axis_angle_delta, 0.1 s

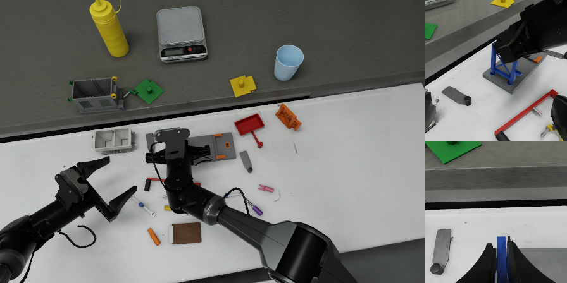R 465 54 99, 80 2 -60, 1 -100 -3, 7. L 370 203 146, 56 -75 -36, -80 -60 -1, 97. Camera 161 1 794, 38 -5 -92, -14 -99 0

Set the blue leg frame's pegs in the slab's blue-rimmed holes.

right position: 0.1 -0.2 -1.0; rotation: -0.86 0.35 -0.37 1.1; gripper: 0.0
left rotation: -0.19 0.77 -0.61 0.1; gripper: 9.8
